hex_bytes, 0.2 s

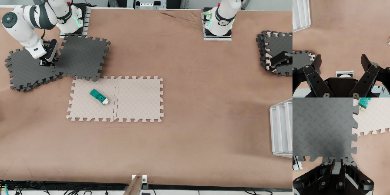R -575 932 545, 1 100 0, -20 0 -98, 26. L 507 598 314, -1 100 3, -100 -1 6, 88. Camera 1041, -1 95 32, 100 1 0

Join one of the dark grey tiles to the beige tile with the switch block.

8DE70E8538138006D3FEB800800800800800800000
